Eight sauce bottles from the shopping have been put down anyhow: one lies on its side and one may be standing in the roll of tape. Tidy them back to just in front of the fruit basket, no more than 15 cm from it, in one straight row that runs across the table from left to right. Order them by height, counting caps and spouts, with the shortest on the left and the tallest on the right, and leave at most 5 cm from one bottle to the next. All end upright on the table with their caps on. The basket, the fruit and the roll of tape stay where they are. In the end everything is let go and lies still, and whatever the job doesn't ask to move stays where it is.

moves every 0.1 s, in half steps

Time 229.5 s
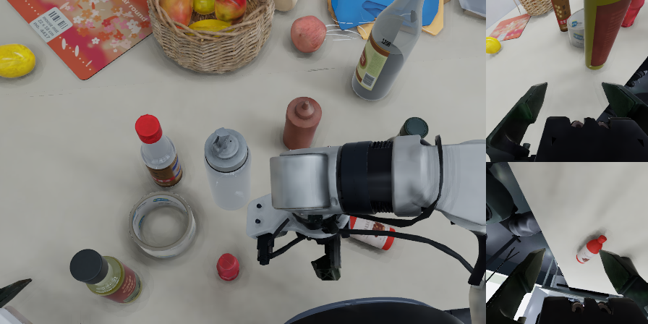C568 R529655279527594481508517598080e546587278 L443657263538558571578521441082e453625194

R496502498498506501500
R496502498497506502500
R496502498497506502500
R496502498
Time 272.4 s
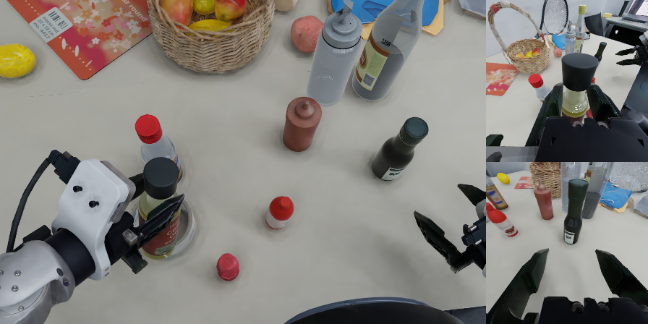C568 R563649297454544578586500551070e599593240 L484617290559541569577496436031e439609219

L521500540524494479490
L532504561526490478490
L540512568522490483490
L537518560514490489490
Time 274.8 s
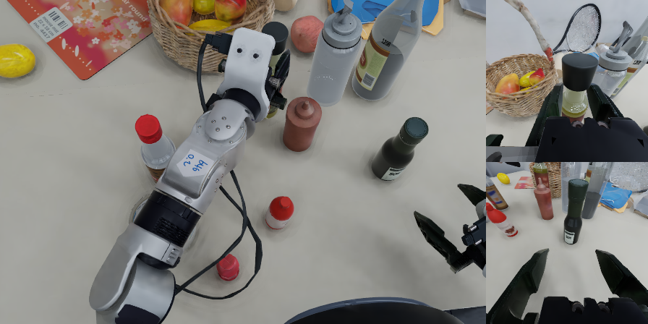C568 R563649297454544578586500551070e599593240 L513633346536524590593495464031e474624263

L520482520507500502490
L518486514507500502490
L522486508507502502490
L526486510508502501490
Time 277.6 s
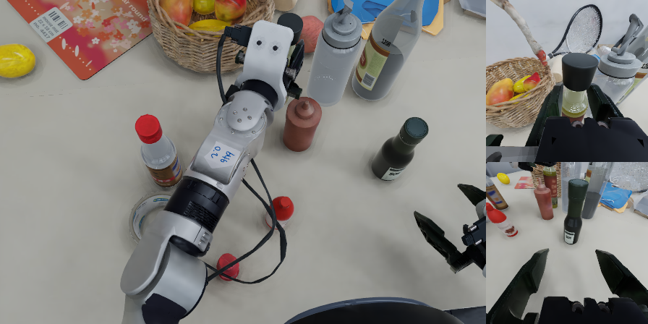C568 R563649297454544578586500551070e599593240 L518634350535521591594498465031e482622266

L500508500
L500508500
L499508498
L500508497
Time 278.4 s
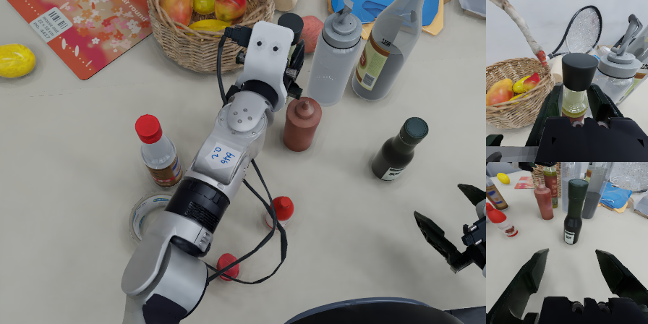C568 R563649297454544578586500551070e599593240 L518634350535520591594498465031e482622265

L499506498
L499506498
L500504500
L500504500
L498504501
L500504500
L500504500
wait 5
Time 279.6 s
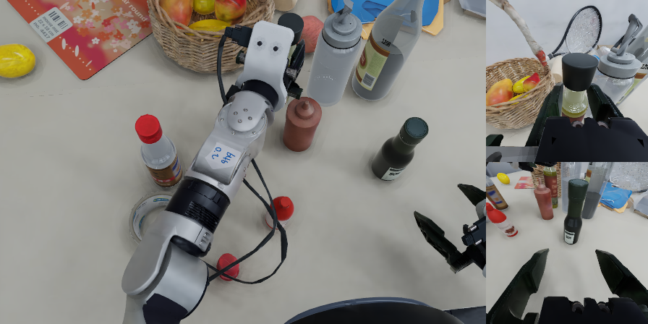C568 R563649297454544578586500551070e599593240 L518634350535520591594498465031e482622265

L499502498500500500519
L499502498500500500519
L500498500502500499513
L501490502
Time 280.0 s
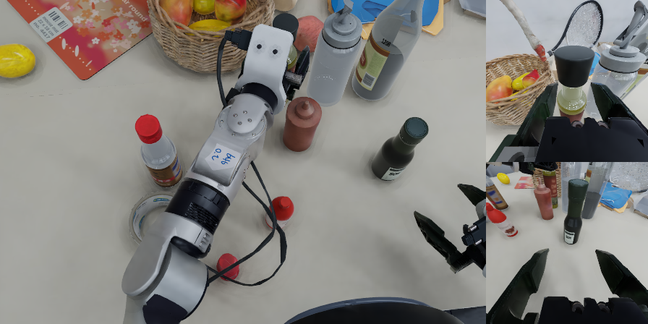C568 R563649297454544578586500551070e599593240 L518636350535523591594498465048e482622265

L500488503
L500490503
L498494501
L498494501
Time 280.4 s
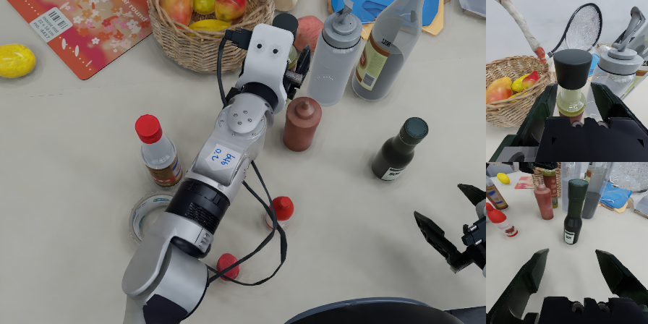C568 R563649297454544578586500551070e599593240 L518635350535521591594498465048e482623265

L498496501
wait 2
L492494481
L485490461
L480488435
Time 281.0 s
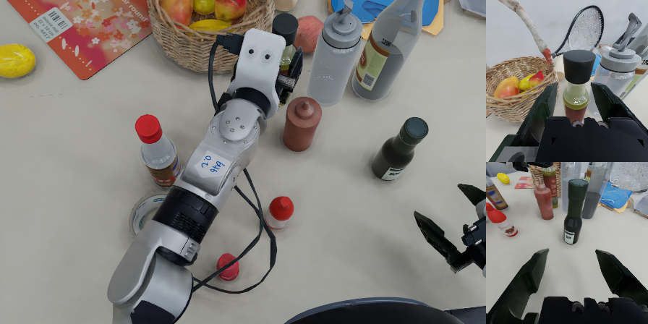C568 R563650297454544578586500551070e599593240 L514634346533520592594499466048e477625263

L483490422496508498500
L480492416496510498500
L482494418496514498500
L483500417496514498500
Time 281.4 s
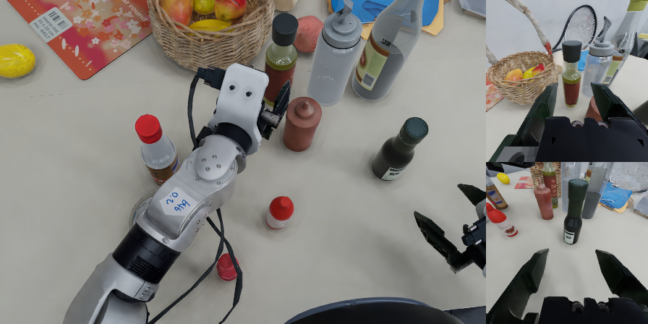C568 R563650297454544578586500551070e599593240 L510634333538523590592499461048e465630254

L482502415496514498500
L482504415496514498500
L480506416496514498500
L487504441496510498500
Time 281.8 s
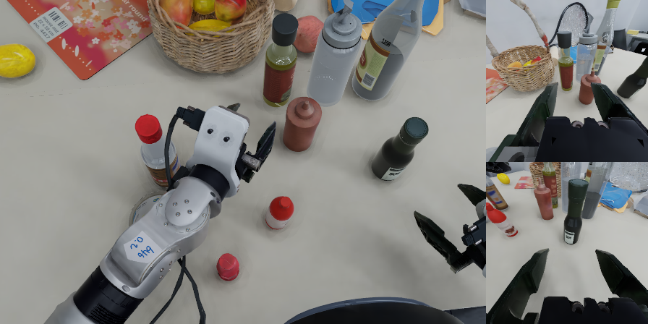C568 R563650297454544578586500551070e599593240 L506635319545525586589499454048e456631245

L487504441496508498500
L484508434494508499500
L477516419493510501500
L487506441494508499500
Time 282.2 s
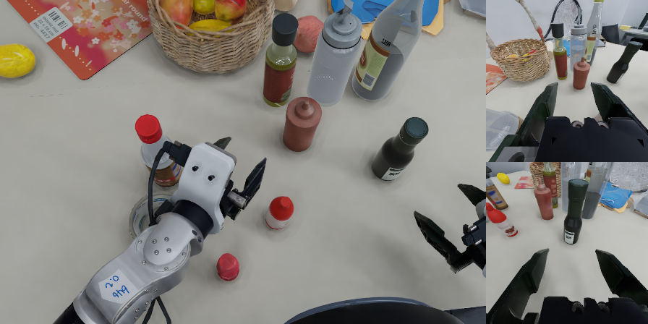C568 R563650297454544578586500551070e599593240 L503637308549528583586499450048e450630235

L487502441496508498500
L486506433494508499500
L479512418492510503500
L489500443496508501500
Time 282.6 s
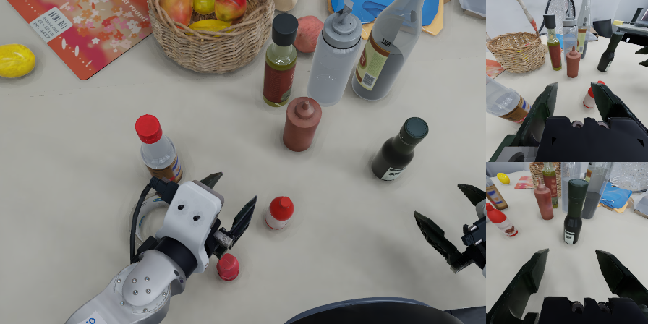C568 R563650297454544578586500551070e599593240 L500639296553532579583498445048e445626225

L490502445496508501500
L485510435491508502500
L480518419489510506500
L488502449497506502500
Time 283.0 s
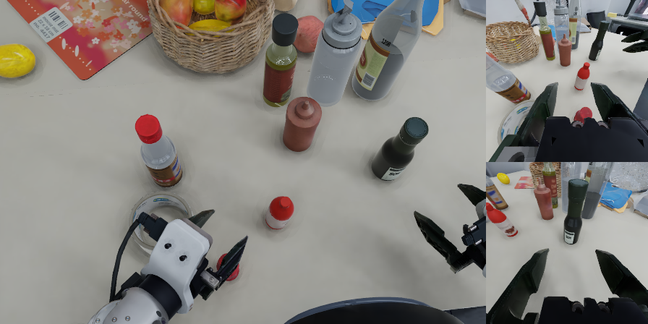C568 R563650297454544578586500551070e599593240 L498641284556537574580496441048e442619215

L487506454498506504500
L479520448493508508500
L476530443490508510500e494438459
L477526457495508509500e498450474
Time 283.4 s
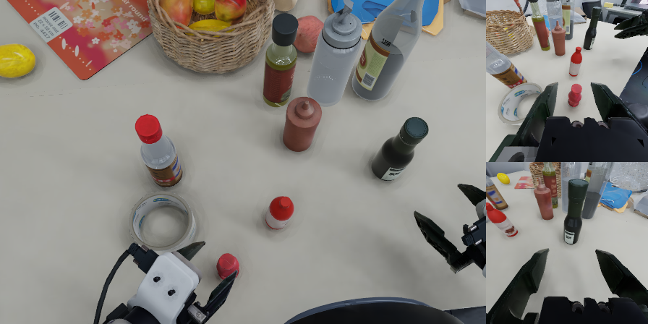C568 R563650297454544578586500551070e599593240 L495644276557543570578496438048e441612209

L481526469496506508500
L476534473493502508500
L479532476491502507500
L480530480492502506500
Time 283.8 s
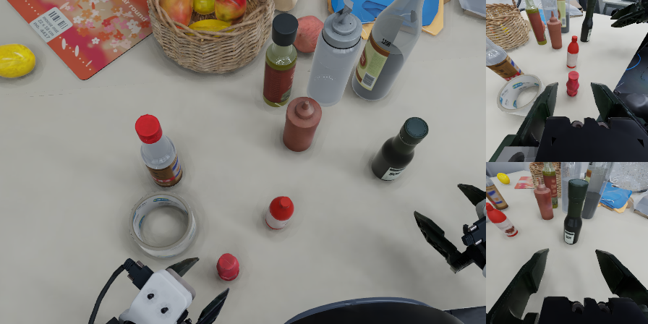C568 R563650297454544578586500551070e599593240 L493648271559546567576498434048e441608206

L481528485492502506500
L482528486492500506500
L485528487491498505500
L485528487491498505500
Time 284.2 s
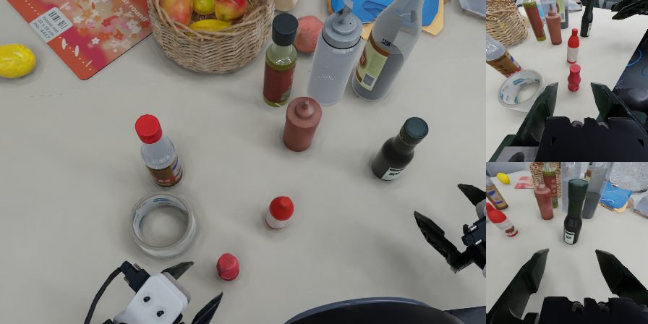C568 R563650297454544578586500551070e599593240 L491650270559548565574500433048e441607205

L485530484490498503500e498490504
L486528485491498502500e498490504
L491524485491498502500
L491518489493498501500
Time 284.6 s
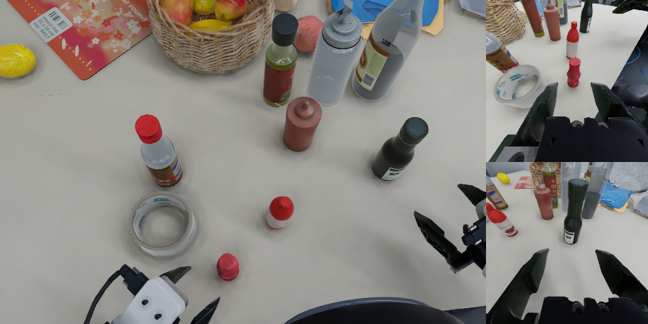C568 R563650297454544578586500551070e599593240 L490652269559549564574500432048e441606206

L493514491493498501500
L493514491493498501500
L494514489493498501500
L495512491494498502500
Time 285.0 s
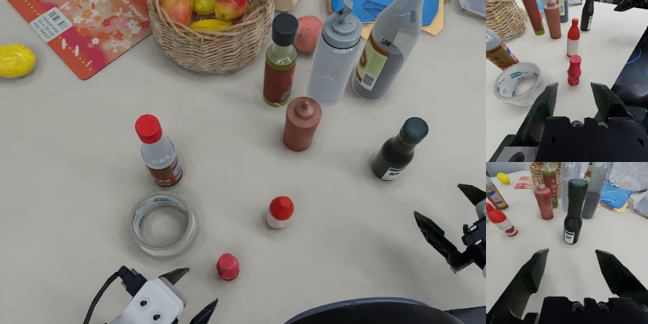C568 R563650297454544578586500551070e599593240 L490653269558550564574499433048e441606206

L496508495
L498504497
hold
hold
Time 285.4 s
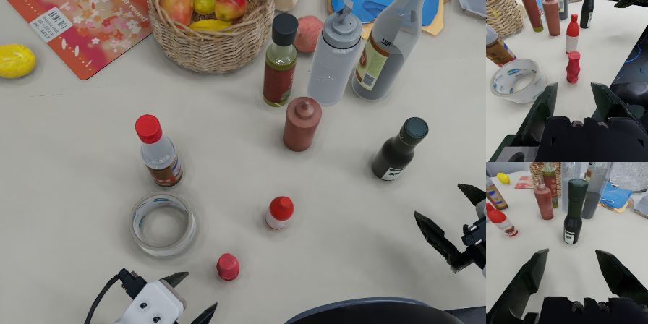C568 R563650297454544578586500551070e599593240 L490654268558552563574498433048e441606206

hold
hold
L514508515500500500507
L529514528500500500507
L526518517
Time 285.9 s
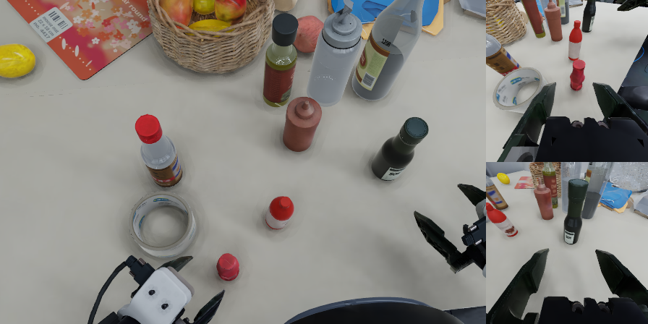C568 R563650297454544578586500551070e599593240 L492654272558550565574501433055e441610209

L525528506492500499500
L523524507493500498500
L525520516
L515522506
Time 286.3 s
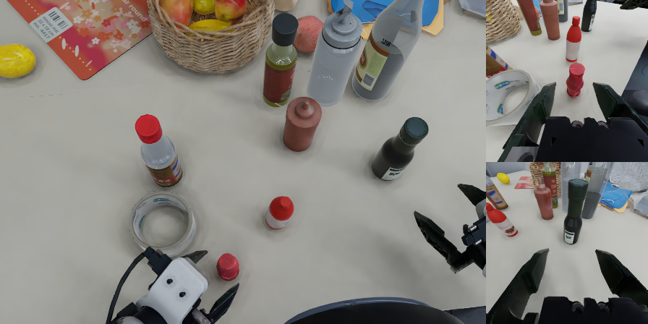C568 R563650297454544578586500551070e599593240 L496657275559550564574498433055e442617211

L512518506
L511514507
L512512509
L512512509
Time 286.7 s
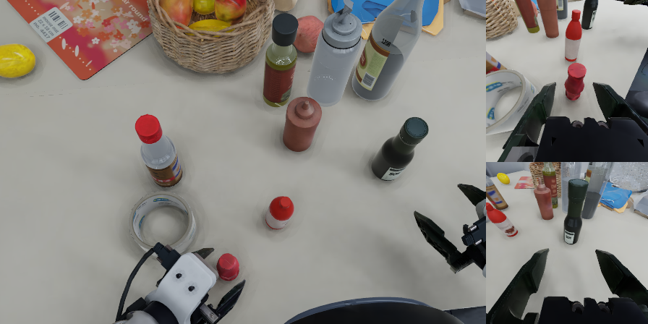C568 R563650297454544578586500551070e599593240 L498659276558551563574498433055e443621213

L512512509
L510512510
L506508505
L504504502
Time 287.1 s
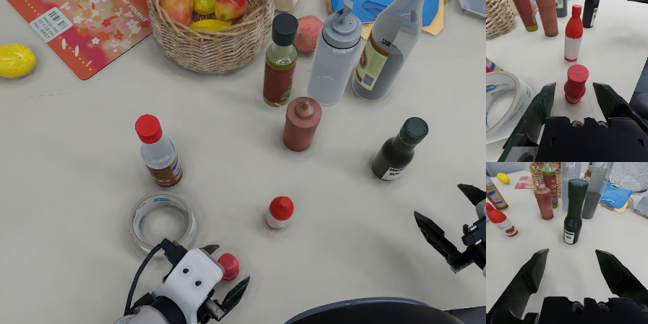C568 R563650297454544578586500551070e599593240 L499661277558551563574497433055e444623214

hold
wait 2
L502498503
hold
hold
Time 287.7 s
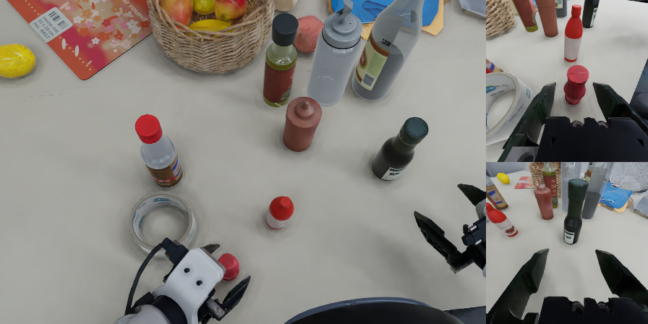C568 R563650297454544578586500551070e599593240 L499661278558551563574498433055e444624215

hold
hold
L500500500500500500493
L500500500500500500493
L498500501500500500486
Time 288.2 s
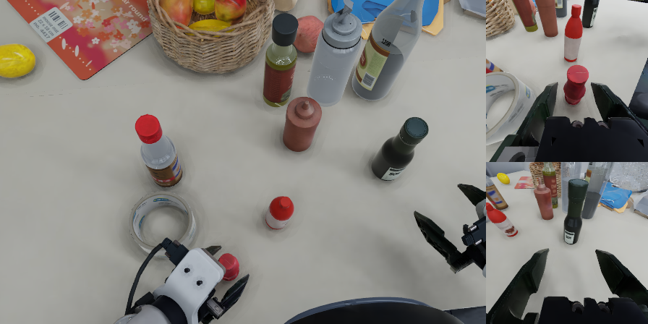C568 R563650297454544578586500551070e599593240 L499661278558551563574498433047e444624215

L498500501500500500486
L498498501500500500486
L500498500500500500486
L500486500500500500486
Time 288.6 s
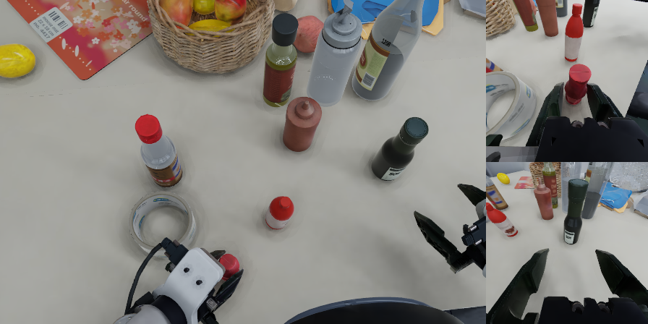C568 R563650297454544578586500551070e599593240 L499661278558552563574498433030e443623215

L500474500501500502486
L501452502500500500493
L503438500502500499493
L503452500502502499493
